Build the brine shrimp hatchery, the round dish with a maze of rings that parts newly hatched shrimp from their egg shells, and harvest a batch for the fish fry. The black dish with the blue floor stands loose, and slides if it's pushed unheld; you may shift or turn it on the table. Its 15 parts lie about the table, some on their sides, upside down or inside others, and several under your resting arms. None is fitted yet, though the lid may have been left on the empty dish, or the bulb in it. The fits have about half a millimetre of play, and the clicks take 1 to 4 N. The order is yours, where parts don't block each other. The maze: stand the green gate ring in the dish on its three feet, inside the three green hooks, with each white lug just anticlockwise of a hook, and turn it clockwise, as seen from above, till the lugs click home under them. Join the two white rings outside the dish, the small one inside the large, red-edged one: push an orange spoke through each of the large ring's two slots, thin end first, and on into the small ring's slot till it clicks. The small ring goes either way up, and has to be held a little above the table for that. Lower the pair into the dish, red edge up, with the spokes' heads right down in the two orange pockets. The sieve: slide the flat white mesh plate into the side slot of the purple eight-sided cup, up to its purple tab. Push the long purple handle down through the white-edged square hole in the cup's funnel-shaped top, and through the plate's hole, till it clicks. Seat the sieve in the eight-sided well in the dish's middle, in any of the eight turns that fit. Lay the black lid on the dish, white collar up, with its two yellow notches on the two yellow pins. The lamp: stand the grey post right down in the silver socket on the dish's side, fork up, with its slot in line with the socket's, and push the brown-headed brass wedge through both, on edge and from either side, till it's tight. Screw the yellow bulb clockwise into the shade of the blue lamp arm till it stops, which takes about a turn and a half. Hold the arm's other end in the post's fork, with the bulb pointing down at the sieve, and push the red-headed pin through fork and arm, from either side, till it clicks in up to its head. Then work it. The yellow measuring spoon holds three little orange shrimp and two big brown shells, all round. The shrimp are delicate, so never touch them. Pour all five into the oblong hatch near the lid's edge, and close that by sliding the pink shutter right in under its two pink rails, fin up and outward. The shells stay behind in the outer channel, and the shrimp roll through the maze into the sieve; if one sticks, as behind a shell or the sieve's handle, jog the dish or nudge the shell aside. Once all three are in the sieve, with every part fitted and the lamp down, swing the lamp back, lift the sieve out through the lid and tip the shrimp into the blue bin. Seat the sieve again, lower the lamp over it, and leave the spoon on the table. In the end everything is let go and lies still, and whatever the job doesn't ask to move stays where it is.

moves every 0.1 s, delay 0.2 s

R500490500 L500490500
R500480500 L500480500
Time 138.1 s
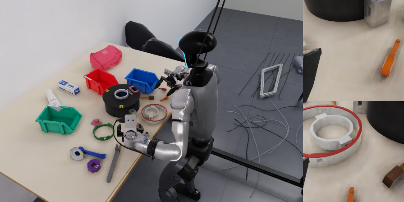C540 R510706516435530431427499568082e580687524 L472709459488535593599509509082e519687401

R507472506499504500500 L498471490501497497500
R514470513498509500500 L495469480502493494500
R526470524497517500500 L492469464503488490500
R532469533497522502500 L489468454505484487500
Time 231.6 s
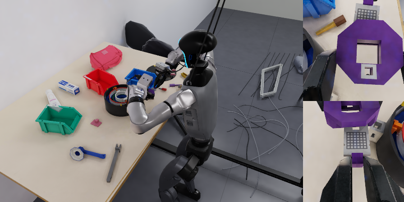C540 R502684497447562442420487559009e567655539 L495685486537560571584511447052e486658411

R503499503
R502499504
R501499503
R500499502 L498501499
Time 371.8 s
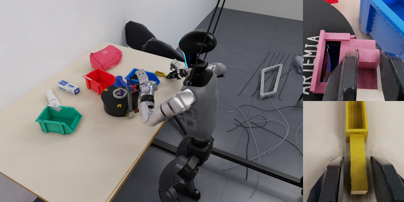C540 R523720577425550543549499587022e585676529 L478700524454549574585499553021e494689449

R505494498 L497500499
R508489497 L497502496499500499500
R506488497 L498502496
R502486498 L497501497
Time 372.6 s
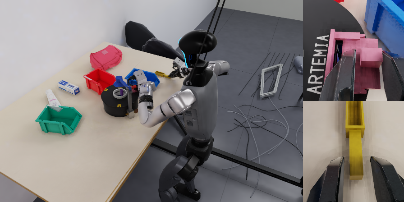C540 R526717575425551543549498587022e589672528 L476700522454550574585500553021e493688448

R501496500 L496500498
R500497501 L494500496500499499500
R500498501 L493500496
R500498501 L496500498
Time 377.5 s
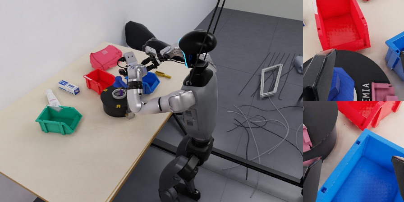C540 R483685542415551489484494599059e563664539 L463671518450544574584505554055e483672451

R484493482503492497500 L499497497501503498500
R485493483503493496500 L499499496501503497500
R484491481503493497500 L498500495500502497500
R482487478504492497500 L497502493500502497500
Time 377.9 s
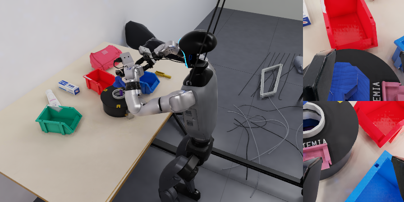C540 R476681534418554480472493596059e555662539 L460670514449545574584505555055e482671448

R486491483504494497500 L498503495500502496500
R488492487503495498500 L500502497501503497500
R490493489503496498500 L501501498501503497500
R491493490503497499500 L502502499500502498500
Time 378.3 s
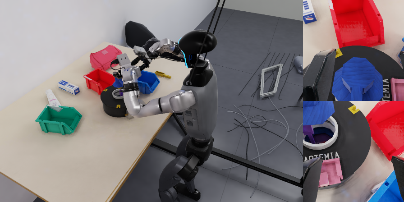C540 R472678528422557475464491593059e548660538 L457671511449546572583504556055e481671446

R492493492503498500500 L502502500
R492494493502498500500 L503502501500502498500
R492492493502497500500 L502502500501503497500
R492492492502497500500 L502502500501502497500
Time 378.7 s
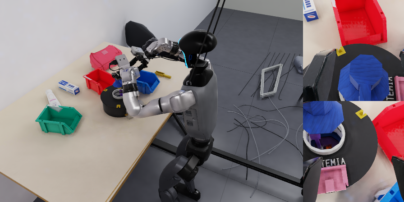C540 R469677524424560473460490591059e544658537 L455671509449547572583503556055e481670444

R493493492502498500500 L502502500501502498500
R494494494 L503502502
R496494497 L504501503501503499500
R496494498 L505500504501503499500
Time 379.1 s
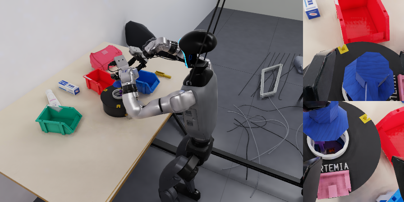C540 R468676522426561472458491590059e542657536 L454672508450548572582502557055e481670443

R496494498 L504500503
R496494498 L504500503
R496495498 L505500504
R498496499 L504500503
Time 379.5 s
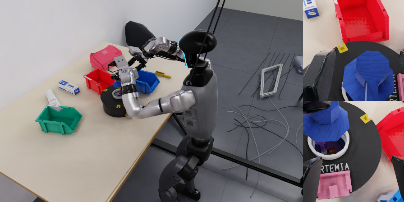C540 R468676522426561472458491590059e541656536 L455672508450548572583502556055e481671443

R499498500 L503500502
L502500502
hold
hold
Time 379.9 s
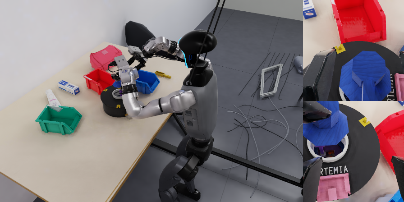C540 R467675522425561472458489590059e540656536 L455672509452548573584501555055e481671443

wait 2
R498498499 L500505500497501499494
R497497500 L500509500496502498494
R497498500 L500509500496502498500
R498499500 L499507500496502498500
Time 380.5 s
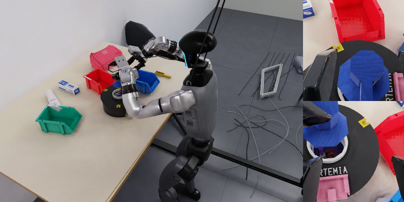C540 R467674522425560472458489590059e540656536 L456673509453549573584500554052e481671443

R497498500 L498507500496501499500
R498499500 L498505499
R497499501 L498505499498500500500e498496495
R497498500 L499505500498500499500e498495496
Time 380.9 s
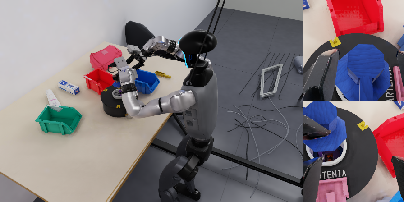C540 R466673522425560472458489590059e539655535 L456676509456554572586501552050e481670443

R496497500 L499506501
R496497500 L502505503499501497500
R498499500 L501503501499501498460
L500502500499500499460
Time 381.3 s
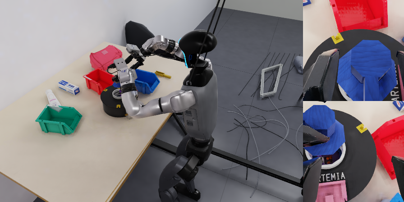C540 R464672522425560472458489590059e538654535 L455678509456556570585502552050e480669443

L501500500500501500464
L500499500500500500469
L501499500500500500469
L500499500500500500469
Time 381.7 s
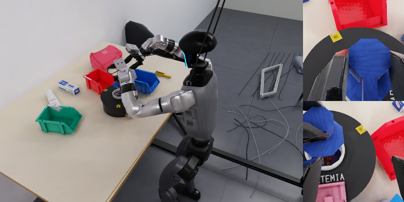C540 R464672522425560472458489590059e538654535 L455679509457557570585501552032e480669443

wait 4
L499491500507500504490
L498483499514499509490
L498476498519499513490
L499474497520499514490
L500474495520499514490
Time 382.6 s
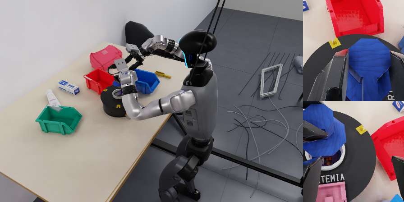C540 R464672522425560472458489590059e538654535 L456676510455548575586500552032e481671440

L501474494521499514490
L502475492520499514490
L503476491520499514490
L505477490520499514490
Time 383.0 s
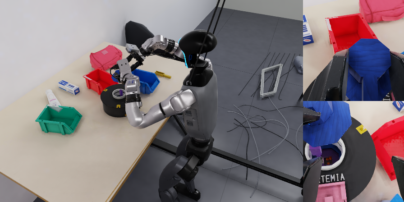C540 R464672522425560472458489590059e538654535 L456668508449521584586500552032e484678434

L506477489520499515490
L507478488520499515490
L509479487520499515490
L510481486520500514490
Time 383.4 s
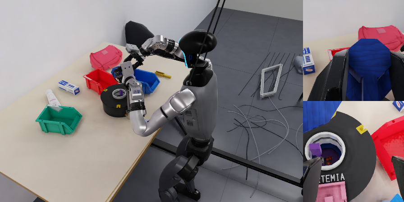C540 R464672522425560472458489590059e538654535 L458660505448493585585500552032e488684429

L511482485519500514490
L512484484519500515490
L512485483520499515490
R498512492499497499483 L512488483518499514490
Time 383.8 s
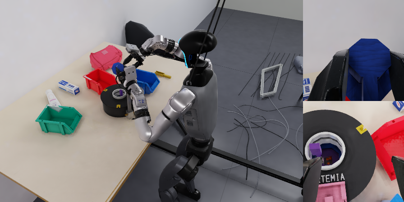C540 R464672522425560472458489590059e537654535 L461654501450466580585500553032e494690426

R496524483497495498482 L512491485516500513490
R495528479497494498490 L512493487513500511490
R495525480497494498500 L513494485515500511490
R495523480497494498500 L514494483517500512490
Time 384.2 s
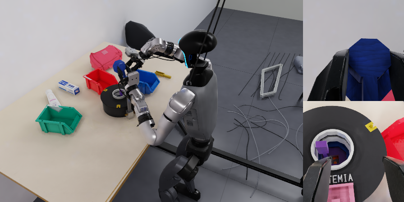C540 R464678518428561468454493589043e537657534 L463650495456443569585500553032e500695427

R495520484498496499500 L516495481519500514490
R496517488499497499500 L517497480519500515490
R496512491 L517498479519500515490
R496509492500499499500 L517499479519500514490
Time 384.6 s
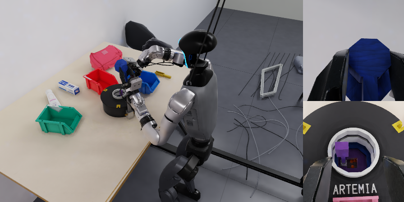C540 R462686511432562460448498585043e534661532 L467648490464424555584499554032e504698430

R497505495 L512500486512500509490
R497503496 L512502487511500509490
R496503496 L512502488511501509490
R496503495500500500500 L511503487513501508490
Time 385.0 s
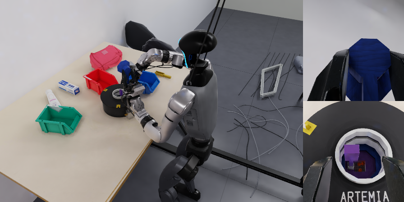C540 R462689508434562458446500584043e533663531 L470647484475412540584500554032e506699434

R498502498 L508502491508501505490
R498501500 L508503493507501504490
R498501499 L509503494507502505490e503501509
R498501499 L509503493508501505490
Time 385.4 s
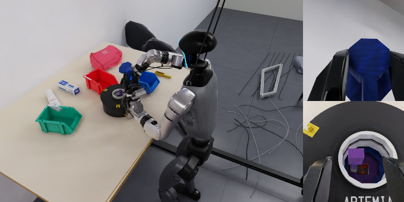C540 R461690506434562458446500584043e532664530 L473648480483406528584501554032e506699438

R498501499501500500500 L508503492508501505490
R498501499 L509504493508501506490
L507503495506501504490
L506502498503501502490
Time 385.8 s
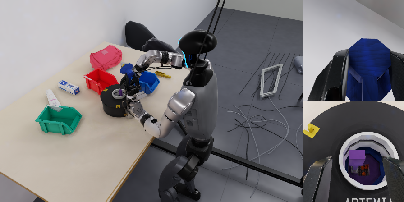C540 R461690505434563458446500584043e532664530 L474648478488403520584501554032e506699441

L505501500
L505501501
L504501501
L504501501
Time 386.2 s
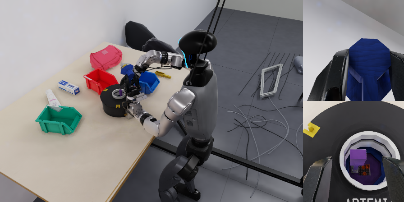C540 R460690505435563458446500584043e532664530 L475649477491402517584501555032e505698442

L504501501
L503500501
hold
hold
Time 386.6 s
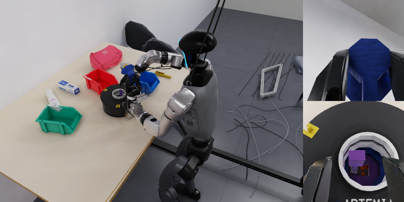C540 R460690505434563458446500584043e531664530 L476649477491402516584501554032e505698442

hold
R497505498500500500494
R495510497500501500493
R493512497
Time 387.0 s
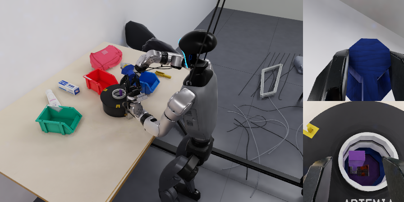C540 R460690505434563458446500584043e531664530 L476649477491402516584501554032e505698442

R496511499
R497510500
R498509499
R497510498
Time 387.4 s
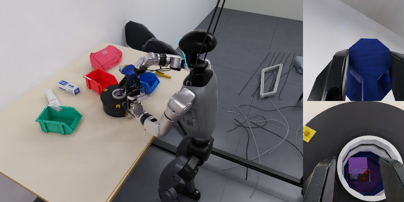C540 R458693504434563459447499585037e530665528 L476649477491402516584501554032e505698442

R498510499
R498509500
R499508499
R500506499499500499464
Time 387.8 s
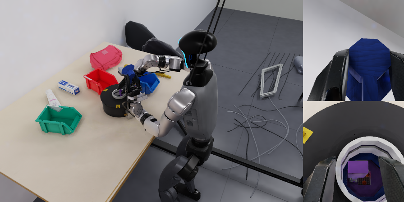C540 R457695503434563459447499585037e529666527 L476649477491402516584501554032e505698442

R501505500499500499464
R501504500499500499478
R501504500499500499486
R501504500499500499486
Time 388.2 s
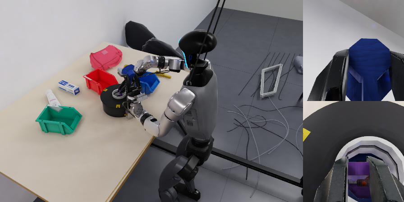C540 R456696503433563459447499585015e529666526 L476649477491402516584501554032e505698442

R502503499500500499486
R502503499
R502503499
R501503499
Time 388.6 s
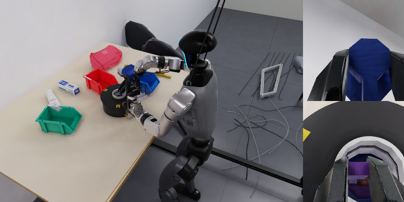C540 R456696503434562459447499585015e529666526 L476649477491402516584501554032e505698442

R501503499
R501503500
R501503500
R501502500
R501502500
R501502500
R501502500
R501502500
R501502500
R501502500
R501493500
R500485499499500498490
R500477499
R498471500
R497466500
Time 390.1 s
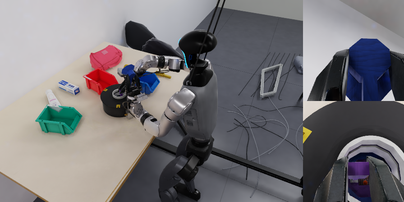C540 R457696503435565460447500585016e528665526 L476649477491402516585501553032e505698442

R497465500499499503490
R497465499499499503490
R497465499499499503490
R497466501499500503490
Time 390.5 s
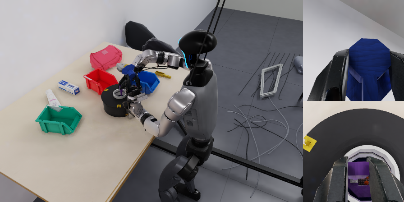C540 R457689503437566460447501585016e527661526 L476649477491402516585501553032e506698442

R497466502499500503490
R498466501499500503490
R498465501499500503490
R498474501499500503490
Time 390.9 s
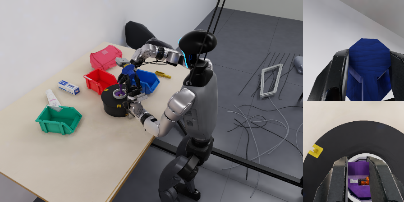C540 R457681503437566459447502585016e526656525 L476649477491402516585501553032e506698442

R498482501499500504490
R498487501500500504490
R498487500500500504490
R498488500500500504490
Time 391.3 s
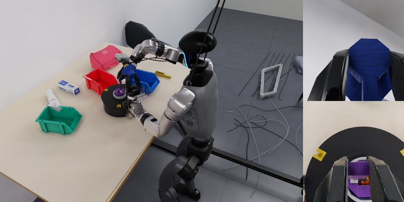C540 R457676503437566459447502585016e525652525 L476649477491402516585501553032e506698442

R497488499499500504490
R497489499500499503490
R498492500
R499496501
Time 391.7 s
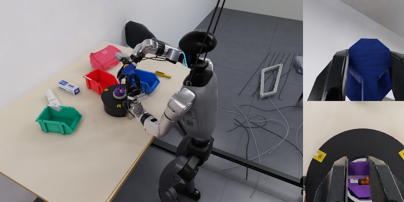C540 R456674503436565459447502585016e525652525 L476649477491402516585501553032e506698442

hold
hold
R504499509506491504490
R508497516512481509490
R512498521517475512490
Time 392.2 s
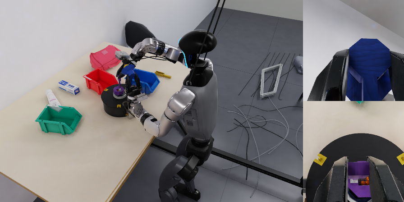C540 R456673503436564457445501584016e526651526 L476649477491402516585501553032e506698442

R515502517518471511490
R518508518520472509490
R519510521521473508490
R521512522522474507490
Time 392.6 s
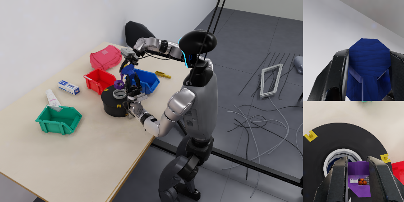C540 R461672510441564451426479563016e531650530 L476649477491402516585501553032e506698442

R521512522522474506490
R522513523523475506490
R522513524524476506490
R522513525525477505490
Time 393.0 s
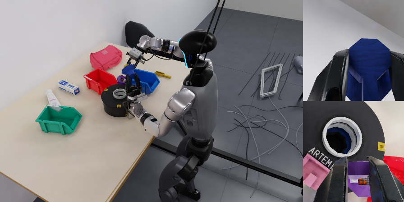C540 R468675518450572451413460529016e536651533 L476649477491402516585501553032e506698442

R521513524525477504490
R521513525525479503490
R521512525525480503490
R521511525525480501490
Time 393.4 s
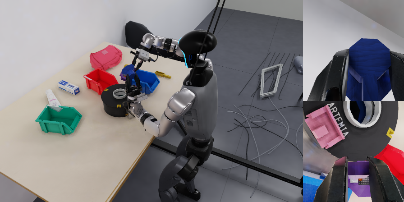C540 R475678526458582461413451491016e539651535 L476649477491402516585501553032e506698442

R520511523524481500490
R519511523523482498490
R518509522522483497490e502489500
R517511520521483494490e499489498
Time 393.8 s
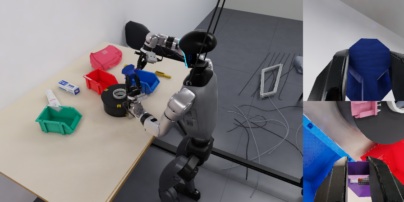C540 R483681535464591478421458456016e541650536 L476649477491402516585501553032e506698442

R519515519520483492490
R520521518519482488490
R519520517519481488490
R516516516516485489490
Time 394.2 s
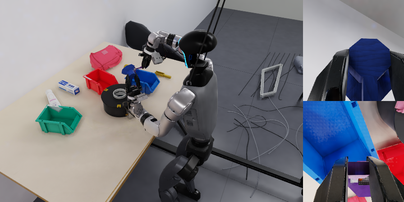C540 R489685542473596495431477431016e541647536 L476649477491402516585501553032e506698442

R513513514514488490490
R506508506507494494490
R503504503503498497490
hold
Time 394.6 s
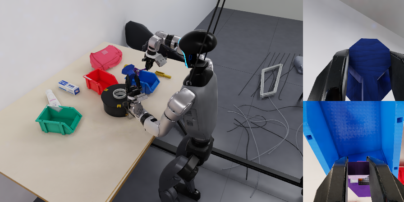C540 R493689546484598508443497418016e539647535 L476649477491402516585501553032e506698442

hold
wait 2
R503505501505499506490
R505510500510498513490
R504511497514495518490
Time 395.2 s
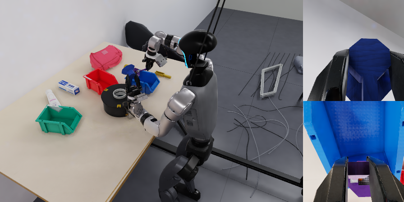C540 R494690547485598510444500417016e541648535 L476649477491402516585501553032e506698442

R497506492515493521490
R494505493515495522490
R493506495514497523490
R490506496513497523490
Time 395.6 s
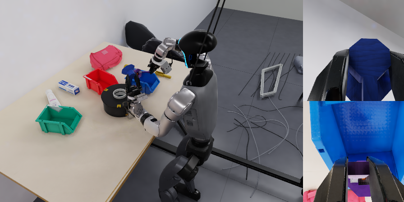C540 R498695548472594522446503416016e553651539 L476649477491402516585501553032e506698442

R490504498514498524490
R489504499514498523490
R490504500513499522490
R490502501512499520490
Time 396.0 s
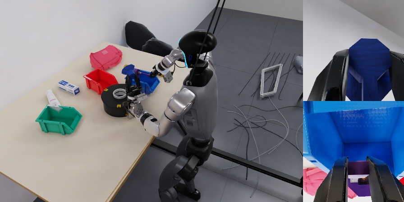C540 R498702546449578536447504415016e564656540 L476649477491402516585501553032e506698442

R491503500511499518490
R492504501510499517490
R493505502510499516490
R495504503509499514490
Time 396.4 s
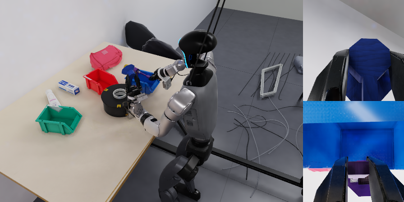C540 R495705547435561545446504416016e567662539 L476649477491402516585501553032e506698442

R495502503508499512490
R497500502506500509490
R498500501504500506490
R502495500499500498490
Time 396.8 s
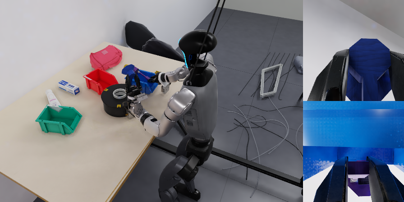C540 R493707547426547549446504416016e567667538 L476649477491402516585501553032e506698442

R504490499495500491490
R507487495490500485490
R507486491487500483490
R509487491486500481490
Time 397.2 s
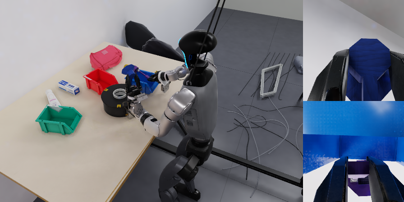C540 R493705548428549549446506416016e567665538 L476649477491402516585501553032e506698442

R509487491485500480490
R509487492485500479490
R509487494486500479490
R509487495486500479490
